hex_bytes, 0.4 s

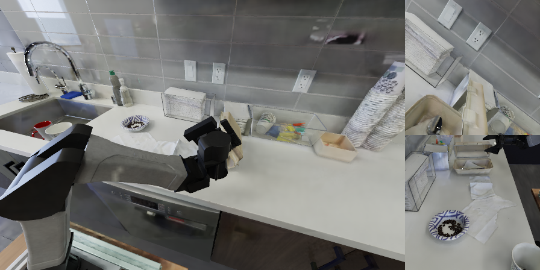R 84 326 423, 8 -2 100, 81 -59 -7, 74. Camera 482, 2 61 80, 100 -3 0

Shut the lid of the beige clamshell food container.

86771C82E83979E9B6000
